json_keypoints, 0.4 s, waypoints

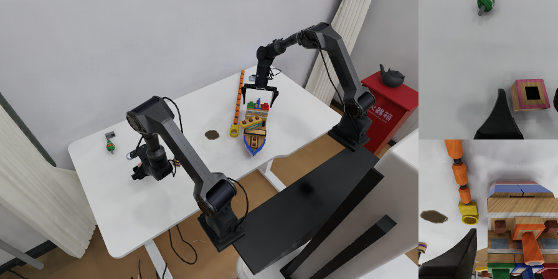R 356 -189 116, -34 36 -87, -70 -71 -2, 115. L 393 381 45, 72 10 -69, 13 -99 0, 57. Camera -257 508 932, 53 -37 -77, -57 -82 0
{"right": {"points": [396.7, -232.3, 220.5, 403.2, -141.1, 117.7, 308.8, -236.9, 114.7]}, "left": {"points": [306.9, 368.7, 127.8, 398.1, 342.3, 44.9, 387.8, 418.9, 45.1]}}

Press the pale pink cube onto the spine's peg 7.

{"right": {"points": [396.7, -232.3, 220.4, 403.5, -140.8, 117.7, 308.5, -237.1, 114.7]}, "left": {"points": [314.1, 369.7, 118.1, 403.7, 342.6, 33.7, 393.0, 419.3, 33.2]}}
